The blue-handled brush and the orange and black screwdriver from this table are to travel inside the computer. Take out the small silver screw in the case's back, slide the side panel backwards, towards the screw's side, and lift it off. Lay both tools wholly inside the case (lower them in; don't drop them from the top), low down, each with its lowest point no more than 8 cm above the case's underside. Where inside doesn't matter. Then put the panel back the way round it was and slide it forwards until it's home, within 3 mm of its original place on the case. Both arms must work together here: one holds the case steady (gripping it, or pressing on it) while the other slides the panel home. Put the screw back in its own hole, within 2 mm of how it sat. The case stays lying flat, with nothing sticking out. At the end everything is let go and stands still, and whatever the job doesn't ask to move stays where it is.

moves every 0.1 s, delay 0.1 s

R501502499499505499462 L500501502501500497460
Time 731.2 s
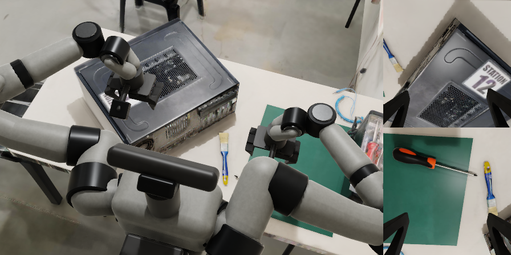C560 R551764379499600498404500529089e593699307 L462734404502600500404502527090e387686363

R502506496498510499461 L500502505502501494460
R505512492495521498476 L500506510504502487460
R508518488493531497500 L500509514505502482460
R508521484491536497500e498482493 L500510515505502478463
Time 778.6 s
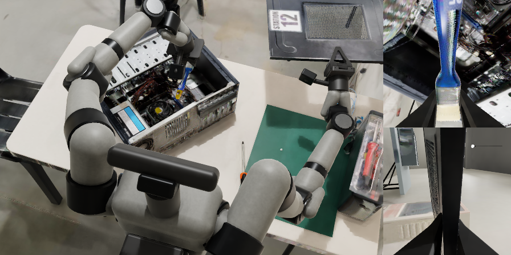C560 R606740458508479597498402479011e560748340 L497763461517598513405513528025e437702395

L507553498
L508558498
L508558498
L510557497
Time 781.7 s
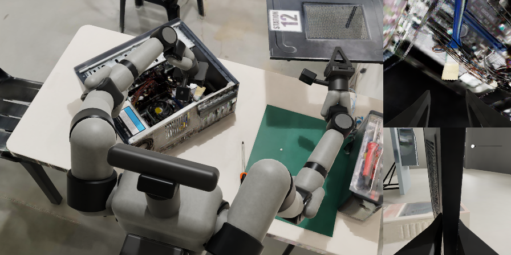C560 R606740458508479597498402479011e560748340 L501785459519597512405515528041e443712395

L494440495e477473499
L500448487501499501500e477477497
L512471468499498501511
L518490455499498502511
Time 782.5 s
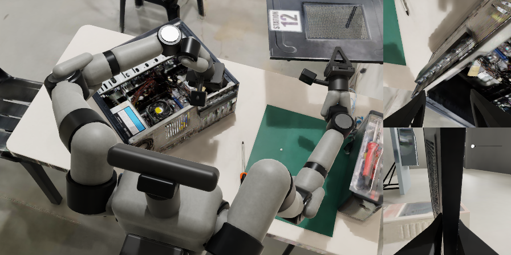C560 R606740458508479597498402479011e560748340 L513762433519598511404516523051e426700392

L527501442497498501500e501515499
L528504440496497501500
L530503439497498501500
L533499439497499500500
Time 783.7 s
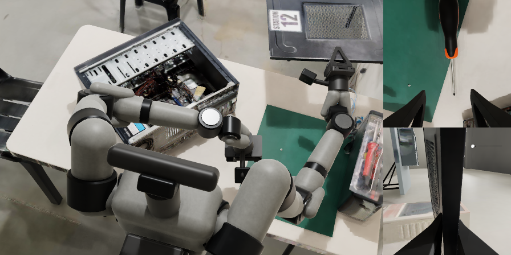C560 R606740458508479597498402479011e560748340 L537786386517598505402517508051e439718390

L503538496
L503524495
L504508496e502510496
L503501496e500506497
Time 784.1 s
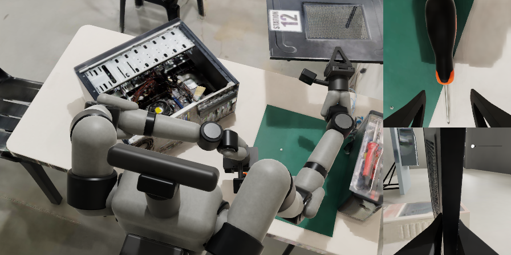C560 R606740458508479597498402479011e560748340 L538801386517599503402517505051e442725388

L501500497
hold
hold
L500498499
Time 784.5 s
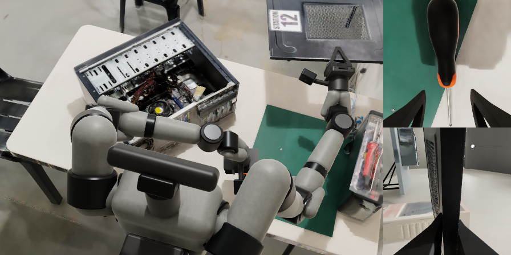C560 R606740458508479597498402479011e560748340 L538802385517598503402517506051e442727387

hold
hold
hold
L502505500499499500500
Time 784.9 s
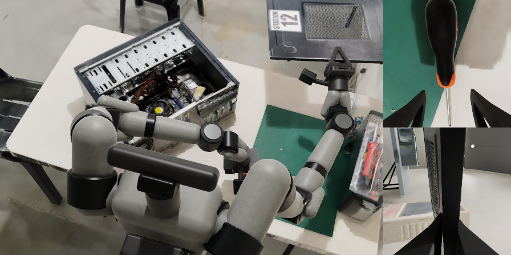C560 R606740458508479597498402479011e560748340 L538802385517599503402517506051e442727387

L503511501499498500500
L504518501499497500500
L503521501500496499500
L504516500
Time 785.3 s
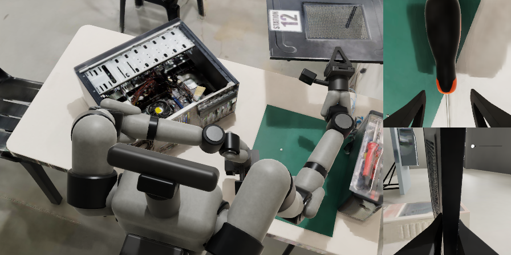C560 R606740458508479597498402479011e560748340 L539806386516599503401516504051e443729386

L503511499
L503508499
L502507498
L501505498499500500460
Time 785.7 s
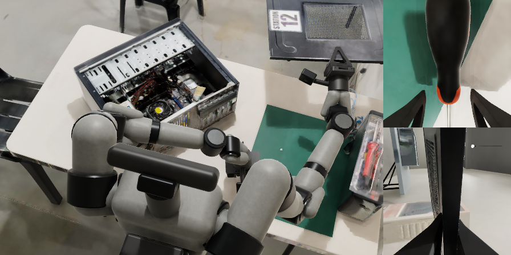C560 R606740458508479597498402479011e560748340 L540809386517599503401517502051e445731385

L501503499499500500460
L500502499500500500465
L500502498500500500476
L500502498500500499476
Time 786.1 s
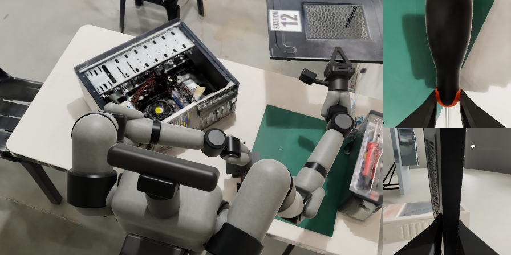C560 R606740458508479597498402479011e560748340 L540810386517599503401517502025e445731385

L500502499500500499476
L500502498
hold
hold
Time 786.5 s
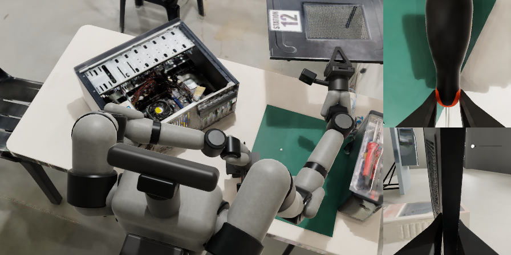C560 R606740458508479597498402479011e560748340 L540810386517598503401517502025e445731385

hold
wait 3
L499497499
L499493499
L497482499
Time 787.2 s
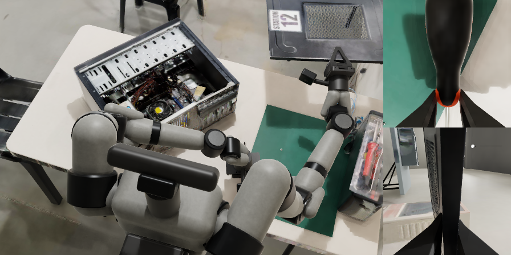C560 R606740458508479597498402479011e560748340 L540810385518598503402518502025e445731385

L496470503
L495455505500501500490
L495445507501502499490
L497435510502502498490
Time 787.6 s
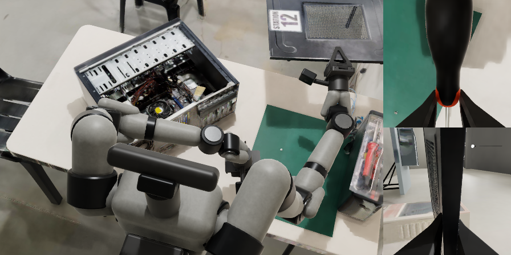C560 R606740458508479597498402479011e560748340 L539798383519598501402519504025e441727387

L497433508501502498490e486476509
L495435509501502499490e486476507
L492439509501503499490
L482455522501503498490
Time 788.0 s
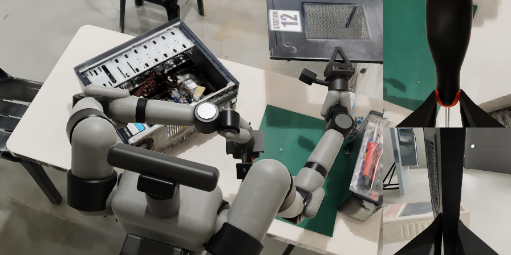C560 R606740458508479597498402479011e560748340 L539773385523597500403523507025e435718390

L474470536502503498490
L463489550501502499490
L461495554501503498490
L459498559501501498490
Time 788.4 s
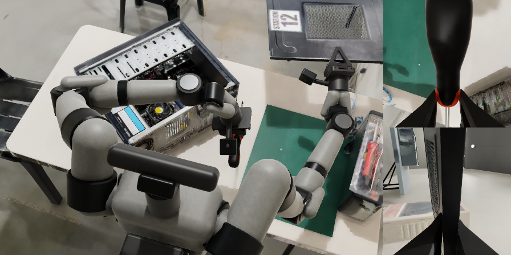C560 R606740458508479597498402479011e560748340 L528762398527596499405527514025e425710390

L459498556500502498490
L461496554500503497490
L461495554500502497490
L462495554500502496490
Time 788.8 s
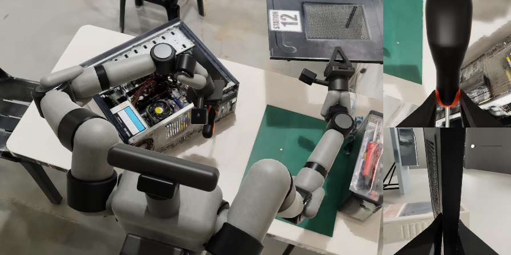C560 R606740458508479597498402479011e560748340 L512763421530595498406530518025e418705388

L462495554500503496490
L464495551501503497490
L469494548501503497490e520509510
L482493535501503496490e521508510
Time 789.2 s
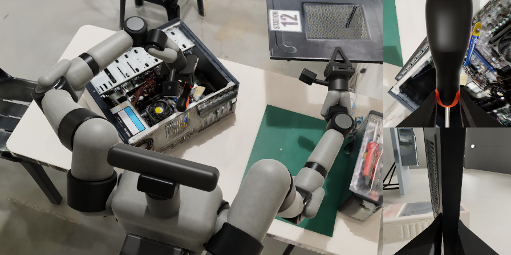C560 R606740458508479597498402479011e560748340 L495762442534594496408534521025e419705390

L489497523
L499497508500503499490
L505491505
L504489504
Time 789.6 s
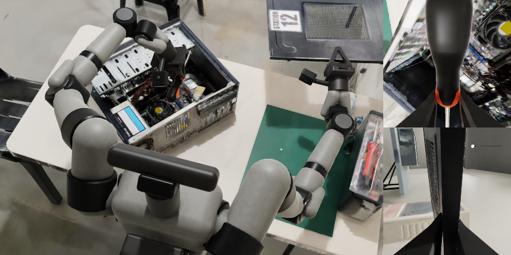C560 R606740458508479597498402479011e560748340 L489764449535594493409535522025e424708392

L503490504
L502491504
L502491504
L502492503
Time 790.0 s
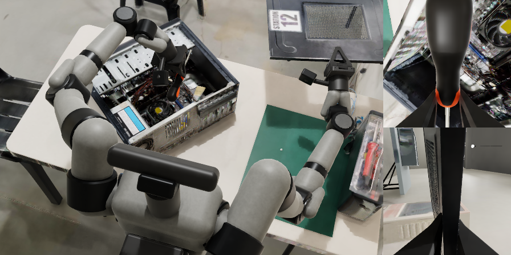C560 R606740458508479597498402479011e560748340 L490763450535593494409536522025e425707392

L502496501
L501498500
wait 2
L501504501
L503508502
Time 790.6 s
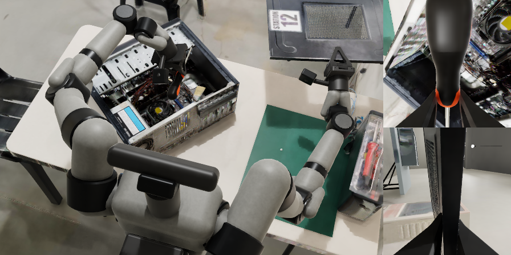C560 R606740458508479597498402479011e560748340 L490762450535593495409536523025e425707392

L505523500
L506539498
L505553494
L507557492
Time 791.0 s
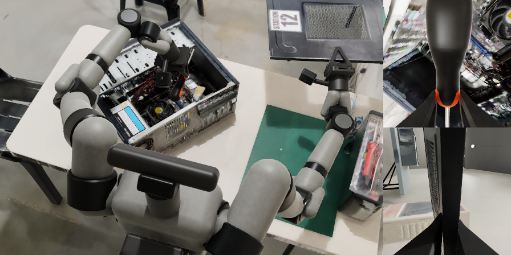C560 R606740458508479597498402479011e560748340 L492770452535594497409535524025e429714392

L508557492
L508557492
L509550491
L509543490e514511497
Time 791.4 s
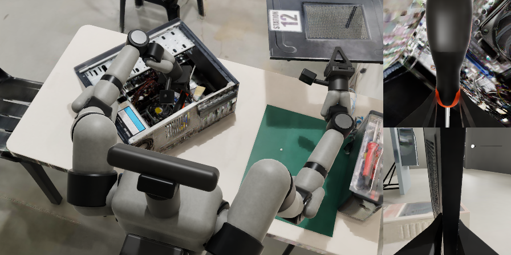C560 R606740458508479597498402479011e560748340 L493791452535594497409534524025e436728390

L508530493e507499501
L501518500
L500506505
L502505501
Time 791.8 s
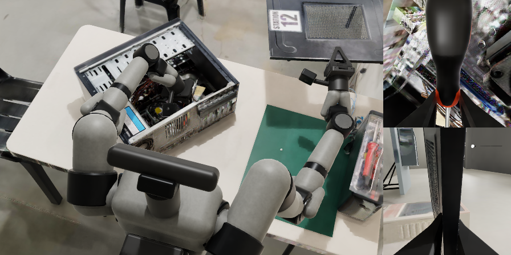C560 R606740458508479597498402479011e560748340 L495803449535593494410536524025e441730389

L502504500500500500517e500494502
L500503500500500500517e499494502
L498500501500500500516
L497501502
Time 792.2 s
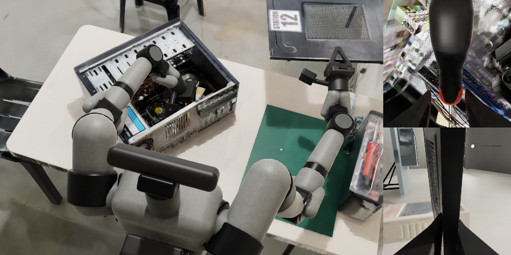C560 R606740458508479597498402479011e560748340 L497804448536593494410536525040e442729390

L497502500
L496503500
L497503500
L498502500
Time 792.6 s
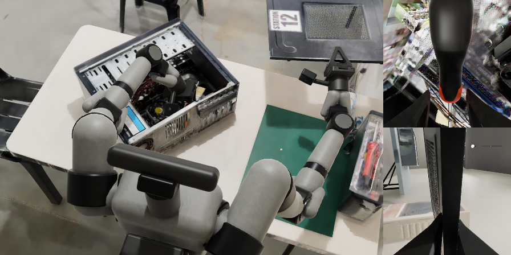C560 R606740458508479597498402479011e560748340 L497804449536593494410537524042e441729390

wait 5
L499496500
L498492500
L495474501
L496458502
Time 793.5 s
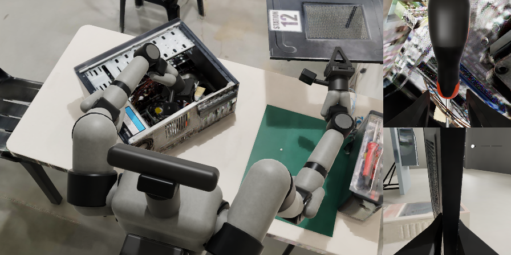C560 R606740458508479597498402479011e560748340 L496801449537593494410537522042e439727390

L492442504e473465507
L491433506e473453508
Re494501504 L487427510504500502500
Re494501505 L487428508504499502500
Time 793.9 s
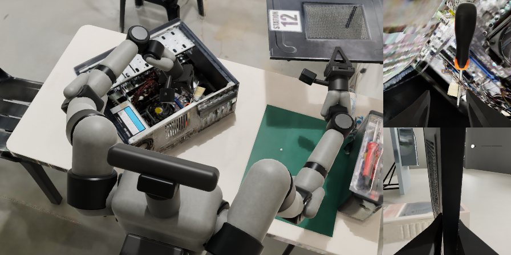C560 R606740458508479597498402479011e560748340 L494779449537593493410537523042e430716392

L480440494504500504500
L472449486505500507500
R495502499500499500490 L463457479505500509500
R490502497500498500490 L459460477506500510500
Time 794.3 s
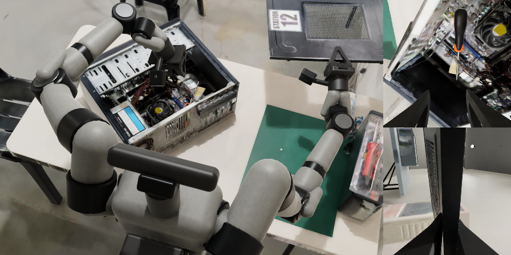C560 R606740458508478597498402479011e559749340 L486756445531595497408531524042e417696389

R476505492500495501490 L459461474506500510500
R466510487500494501490 L460461473506500509500
R456514483500492502490 L461460473506500509500e471465464
R451516482499491502490 L461460473506500510500e475468462
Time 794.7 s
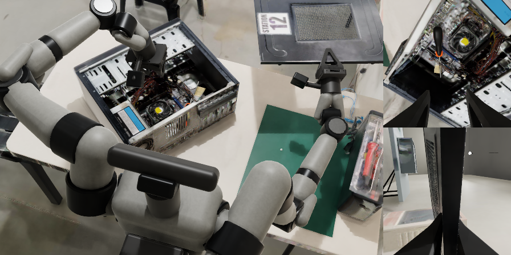C560 R596740455502477597499403477011e555754335 L470741434519598504405517527042e404680377

R449515480500490502490 L462464473506500509500
R450514480500491501490 L464463473506500509500
R451513480500491501490e476518478 L473474479503500507500
R450513480500491501490e476516479 L483482486502500504500
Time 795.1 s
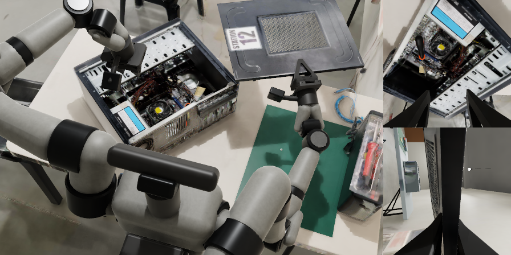C560 R575744448488477597502403477011e548763325 L456726424507599512404504526042e396668362

R450513481500491502490 L493493492
R450514481500491501490 L498499494
R451513480500491501490 L500500497
R452512479500491501490 L501500497
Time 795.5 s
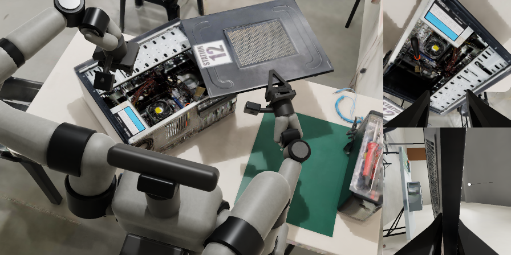C560 R554747441475476594507403477011e540767317 L453723422505599514403501525042e395665358

R451511480500491501490 L501500498
R451511480500491501490 L501500498
R451511479501491501490 L501500498
R451510479501491501490
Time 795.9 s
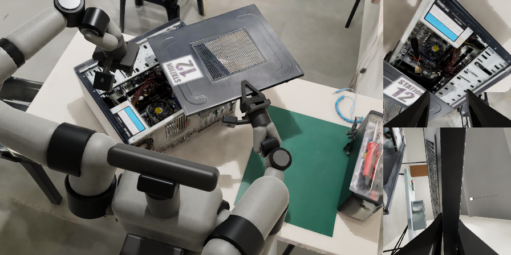C560 R533751434463476590510403478011e535770310 L453723421505599513403501526042e395665358

R451511479500491501490
R451510479501491501490
R454510480501492501490
R457510481500493501490
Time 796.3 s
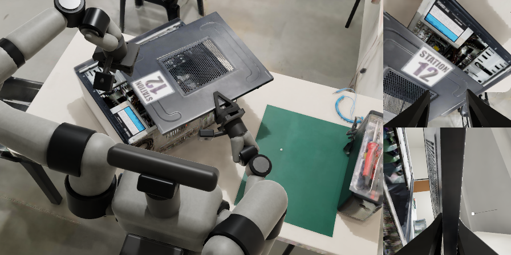C560 R513755426452475584514403479011e530771304 L453723421505599513404501526042e395665358

R465512484500495501490
R472514486500497501490
R480515490e484501492
R484515492e484500493
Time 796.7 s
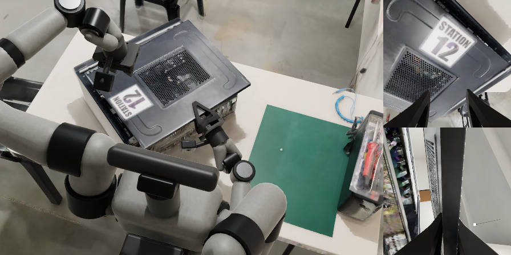C560 R499759420445475580515403479011e527771300 L453723421504599513404501526042e395665358

R491510495
R492505496
R497503498
R498502499
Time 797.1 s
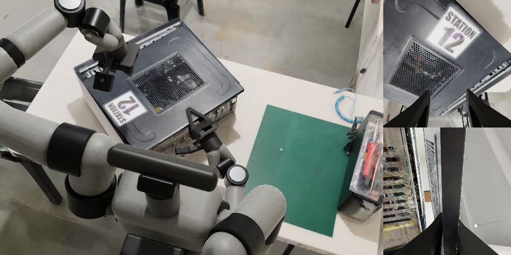C560 R495762418445475580515403480011e524771298 L453723421504599513404501526042e395665358

hold
hold
R499501500500501501490
R500502500500502501490
R501505500499503500490
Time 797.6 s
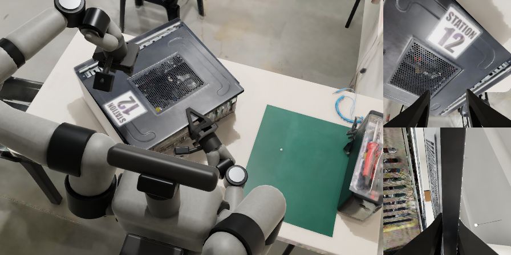C560 R495763418446475580515403480011e523771298 L453723421504599513404501526042e395665358

R502507501499504500490
R501510501498503500490
R500511500498502500490
R499513500496501498490
